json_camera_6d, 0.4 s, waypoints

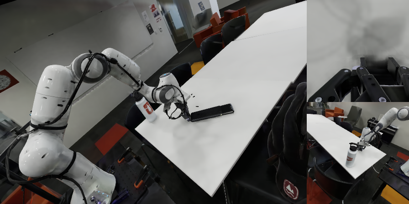R 239 105 912, 50 75 43, 19 -58 79, 37. Camera 615, -48 -76 -44
{"arm": {"position": [0.239, 0.105, 0.912], "rotation": [-0.845, 0.313, 0.434, 0.190, -0.583, 0.790], "gripper": 0.037}}

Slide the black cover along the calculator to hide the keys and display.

{"arm": {"position": [0.279, 0.091, 0.894], "rotation": [-0.859, 0.304, 0.412, 0.178, -0.577, 0.797], "gripper": 0.037}}
